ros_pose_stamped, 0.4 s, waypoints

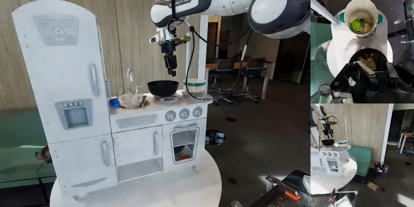R 693 57 402, -5 -14 -99, -95 30 0, 66. Camera -4 536 518, 84 -45 -31, -48 -88 -3
pose: {position: {x: 0.6935, y: 0.0570, z: 0.4019}, orientation: {x: 0.588, y: -0.805, z: 0.043, w: 0.060}}
gripper: {position: 0.0660}

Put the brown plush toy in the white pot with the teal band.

pose: {position: {x: 0.7023, y: 0.0777, z: 0.3996}, orientation: {x: 0.640, y: -0.764, z: 0.057, w: 0.066}}
gripper: {position: 0.0655}
